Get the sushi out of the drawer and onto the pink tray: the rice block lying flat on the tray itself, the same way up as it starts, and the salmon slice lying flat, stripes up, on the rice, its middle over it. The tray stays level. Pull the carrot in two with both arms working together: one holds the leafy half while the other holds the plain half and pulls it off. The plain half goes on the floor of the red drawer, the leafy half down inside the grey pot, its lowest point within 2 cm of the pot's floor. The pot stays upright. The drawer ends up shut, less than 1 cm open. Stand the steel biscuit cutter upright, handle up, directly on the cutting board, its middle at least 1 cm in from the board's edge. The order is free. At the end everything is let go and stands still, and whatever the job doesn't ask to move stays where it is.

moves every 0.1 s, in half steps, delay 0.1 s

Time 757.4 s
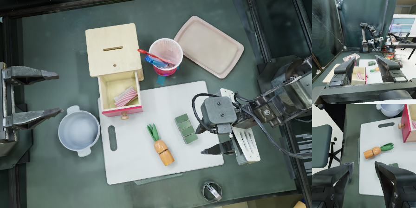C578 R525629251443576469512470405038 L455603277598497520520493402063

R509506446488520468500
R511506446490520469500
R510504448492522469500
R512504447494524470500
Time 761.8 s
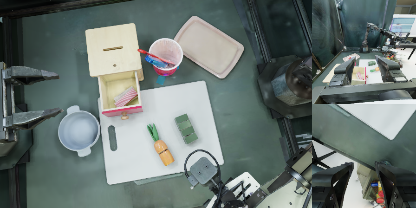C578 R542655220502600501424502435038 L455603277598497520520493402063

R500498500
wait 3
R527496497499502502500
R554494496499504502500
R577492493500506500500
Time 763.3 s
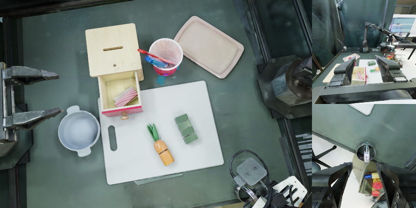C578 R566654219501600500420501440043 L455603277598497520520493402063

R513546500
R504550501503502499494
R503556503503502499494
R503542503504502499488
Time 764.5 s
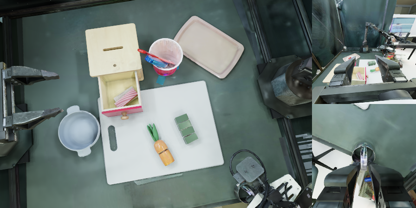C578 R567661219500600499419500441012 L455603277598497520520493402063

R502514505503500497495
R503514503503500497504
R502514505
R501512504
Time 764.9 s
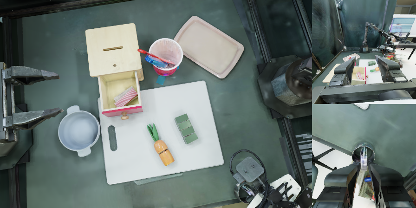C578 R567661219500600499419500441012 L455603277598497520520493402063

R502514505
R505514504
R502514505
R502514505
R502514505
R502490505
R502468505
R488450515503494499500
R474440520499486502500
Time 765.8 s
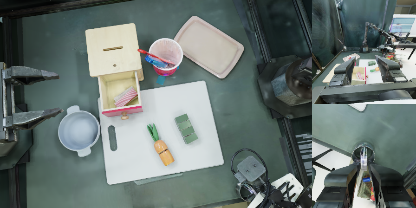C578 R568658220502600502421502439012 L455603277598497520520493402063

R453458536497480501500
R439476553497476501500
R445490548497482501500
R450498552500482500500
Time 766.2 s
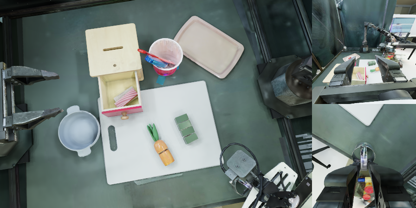C578 R560653228501600501430501428012 L455603277598497520520493402063

R450500557500476500500
R457500549500480500500
R452500553500482500500
R450502558500476500500
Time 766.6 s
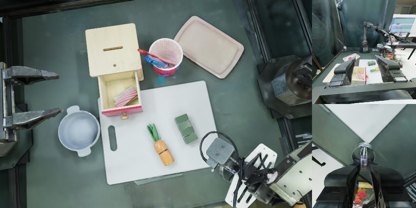C578 R553653236501600501442501418012 L455603277598497520520493402063

R457502550500480500500
R458508547500484500500
R464516540500486500500
R470520536501488498500
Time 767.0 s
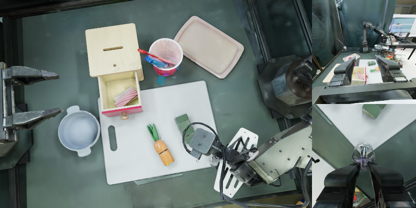C578 R546653244501600500454501411012 L455603277598497520520493402063

R479516524501494498500
R489522513
R494528506
R498532506
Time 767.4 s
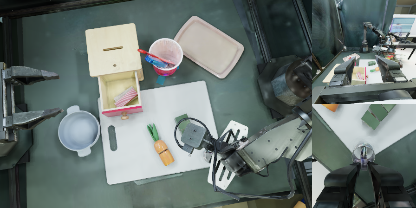C578 R543656246500600500456500410012 L455603277598497520520493402063

R499526504
R499524504
R497524503
R499524504
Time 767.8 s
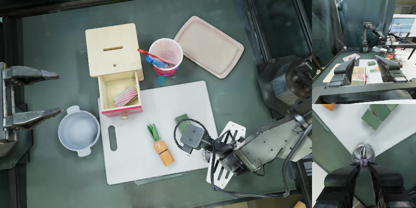C578 R543659246500600500457500410012 L455603277598497520520493402063

R498526506
R498520506
R498516506
R498514506
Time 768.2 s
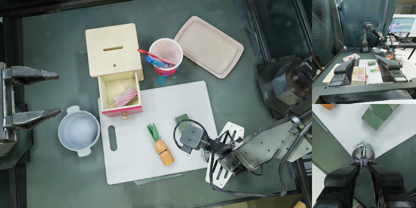C578 R543660246500600500457500410012 L455603277598497520520493402063

R498514506
R498514506
R498514506
R498514506
R498516506
R498514506
R498514506
R498514506
R498514506
R498514506
R498514506
R497520508501500498490 L492520499499500510500
R497524509 L485542499497500520500
R497524509 L475560500496498530500
R497522508 L470568500494498536500
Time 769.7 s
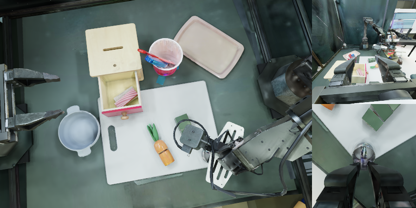C578 R543660246500600499457499410012 L453609277598508520521495402063

R495522509503502497525 L463574502493496538500
R495520507503500497525 L459574502493496538500
R497516508503502499518 L454572503495494537500
R498512506 L450570503495494537500
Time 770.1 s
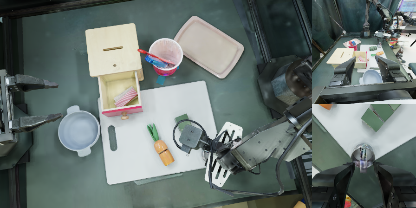C578 R543662247500600500457500409036 L446622277592532522524496403063

R500510506 L465544502498496525500
R498482506501502498527 L463544502498494525500
R498456506501502498527 L454550503496492528500
R496456501500502500515 L466538501498496523500
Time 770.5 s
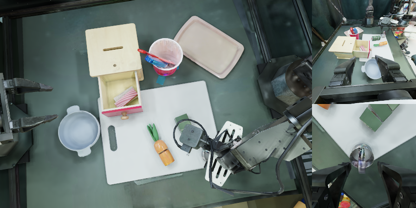C578 R544660248502600501458502409061 L438632278584548525529498404063

R475446506497496501500 L470532502498498518500
R457438512497490501500 L470530502498498518500
R457444514497494501500 L473524503497496514500
R446454519497490501500 L487514500497498508500
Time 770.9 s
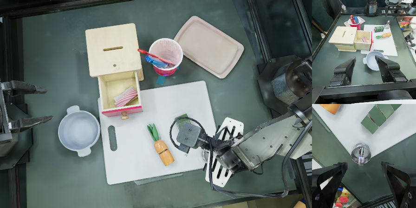C578 R540652250502600502462502408062 L433637278578557526531500405063

R432462523497484501500 L496504499
R422468529499482502500
R416472534499482502500
R418474533500480500500
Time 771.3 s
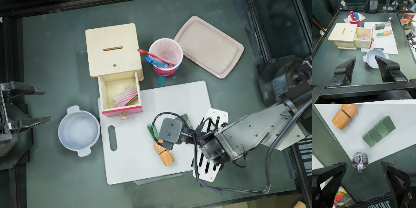C578 R529646254501600501474501403062 L432638278577558525531500405063

R416474534498480499500
R416478534498482499500
R415482536499484502500
R416484534499482502500
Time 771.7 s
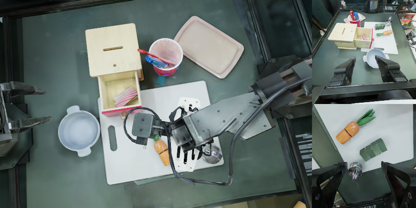C578 R516642259502600501488501401062 L432638278577558525531500405063

R416488534499482502500
R415490536497482501500
R414492538497484501500
R414492539499484502500
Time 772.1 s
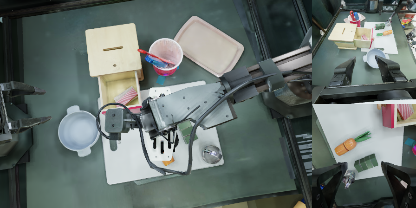C578 R502641265502600501501501400062 L432638278577558525531500405063

R414492538499484502500
R417492536499484502500
R444492525497490501500
R455506520497494501500
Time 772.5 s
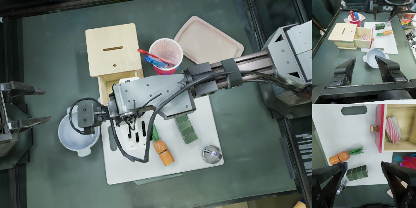C578 R490640270503600501511501401062 L432638278577558525531500405063

R456516516499494504500
R459520513499494504500
R464514511
R473514510
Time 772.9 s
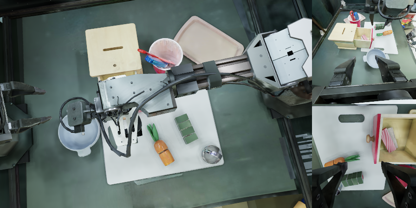C578 R484644272502600501515501401062 L432638278577558525531500405063

R482514509
R485512505
R487512506
R490514505
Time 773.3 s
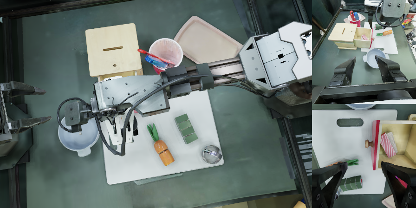C578 R482647272501600501515501401062 L432638278577558525531500405063

R492514506
R494516506
R494510506
R495506507
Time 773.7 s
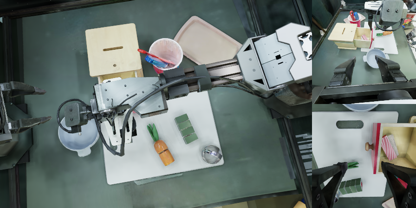C578 R481649272501600501515501401062 L432638278577558525531500405063

R497502508
R497502508
R497502508
R495500507
R495500507
R495498507
R495498507
R495498507
R495498507
R495498507
R495498507
R499508515497498501500
R502516520
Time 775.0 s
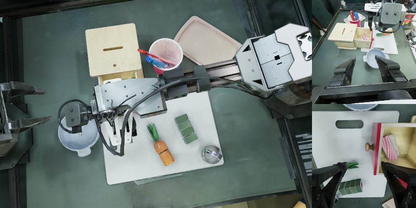C578 R481651272502600501516501401062 L432638278577558525531500405063

R503536516
R499540508
R497546501
R497548501
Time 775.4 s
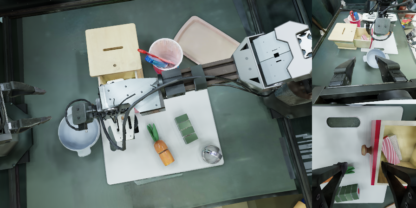C578 R482660274502600501516500401062 L432638278577558525531500405063

R498540499
R498536499
R500534500
R500534500
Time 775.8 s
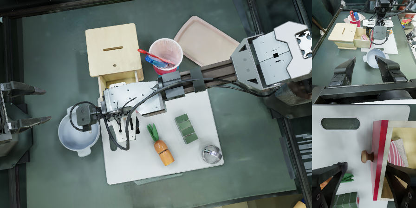C578 R482667274501600500516500401062 L432638278577558525531500405063

R499534502
R499534502
R491522501
R484512503
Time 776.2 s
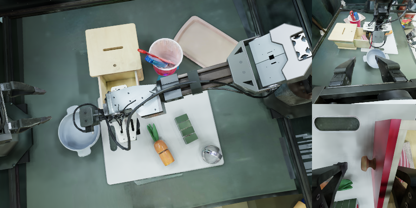C578 R482672274501600500516500401062 L432638278577558525531500405063

R478502509501502504500
R474496514500502506500
R473494516501502509500
R473492516501500509500
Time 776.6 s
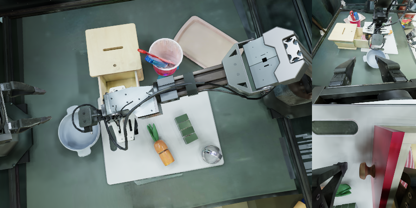C578 R479673275500600501516501401062 L432638278577558525531500405063

R474494518501500509500
R472494518499502508500
R472494520499502508500
R472494520501502509500
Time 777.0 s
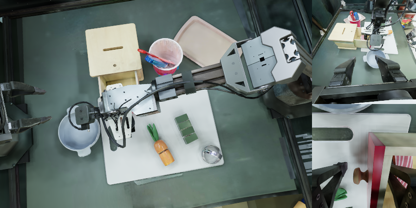C578 R476674277497600502516502401062 L432638278577558525531500405063

R478494515500502506500
R484494509
R489492507
R491492507
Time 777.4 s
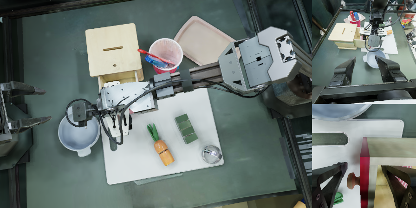C578 R475674278495600502516503401062 L432638278577558525531500405063

R494480498498500499500
R499470491495500496500
R503438491499502496500
R507416492503502497500
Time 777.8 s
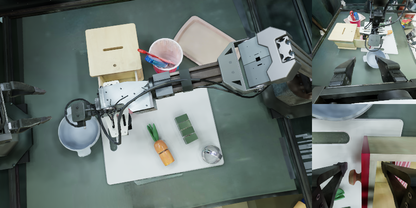C578 R475671278498600502516502401062 L432638278577558525531500405063

R508386496509502499500
R510362495512500502500
R509358493511500506500
R507368492508500507500
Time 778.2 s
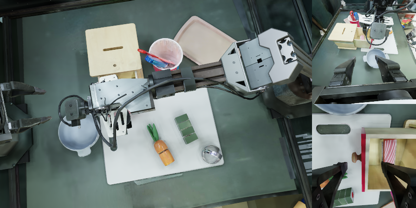C578 R478656278503600508516507402062 L432638278577558525531500405063

R503402522504500506482
R498430552502500505482
R494450557500500506490
R487472559499504508500
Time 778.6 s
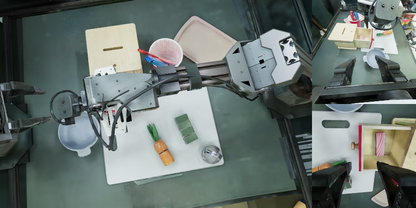C578 R478644283503599511518511402045 L432638278577558525531500405063

R485486548497502508500
R487500536498502506500
R491500524
R493502514
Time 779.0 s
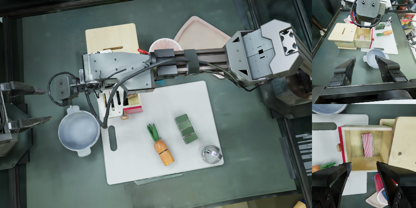C578 R476645290501599511516511402045 L432638278577558525531500405063

R495508507
R494508504
R494508504
R496510505
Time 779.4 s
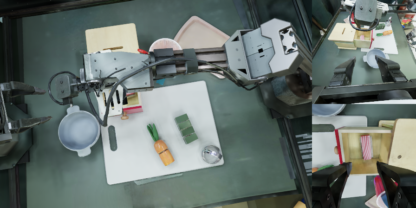C578 R475647290500599511516511402045 L432638278577558525531500405063

R495514507
R496514505
R496512505
R498508506
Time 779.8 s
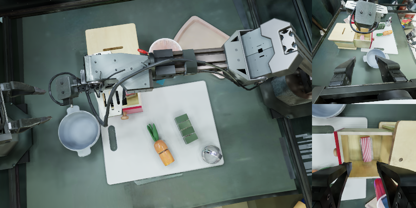C578 R475649290499599511516511402045 L432638278577558525531500405063

R499504504
hold
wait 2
R501500504
R501498504
